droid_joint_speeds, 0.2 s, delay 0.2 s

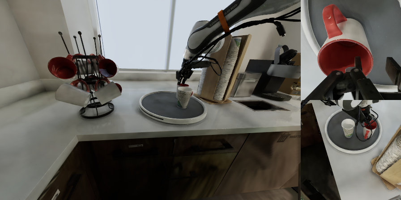R joints -2 21 -5 -101 -1 137 0, 710 -83 156, 25 -7 -96, 10 99 -4, 41. Camera 271 494 326, 74 -53 -41, -57 -82 3

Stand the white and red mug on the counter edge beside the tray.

[-0.01, 0.07, 0.01, 0.02, 0.00, 0.05, 0.00, 0.55]
